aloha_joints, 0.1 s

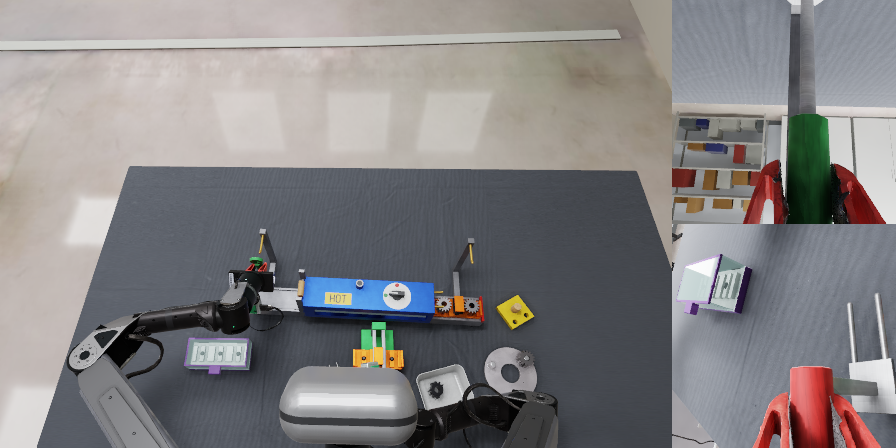R joints -15 144 -30 83 69 -77, 230 10 102, 46 71 -53, 23 -68 -70, 18. L joints -29 131 -51 62 79 96, 518 220 200, 75 -5 -66, 7 100 0, 18. Camera 62 -3 1261, 48 2 -88, -1 -100 -2
[-0.509, 2.293, -0.883, 1.076, 1.384, 1.672, 0.20, -0.257, 2.518, -0.521, 1.455, 1.213, -1.342, 0.20]

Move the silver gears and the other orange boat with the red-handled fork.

[-0.507, 2.296, -0.887, 1.077, 1.382, 1.672, 0.00, -0.257, 2.518, -0.521, 1.455, 1.213, -1.342, 0.00]
